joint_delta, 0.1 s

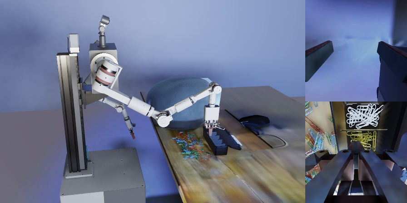R joints 151 -80 -94 -56 8 117 -89, 670 -377 43, 0 -1 -100, 100 -8 0, 0. L joints -51 -81 103 -105 8 48 -20, 284 431 -336, 30 0 -95, 1 -100 0, 78. Torso joints 476. Base. Camera 26 -1959 873, 17 92 -34, 98 -18 0

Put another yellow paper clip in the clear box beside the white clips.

R499500500500500500500512 B500500500
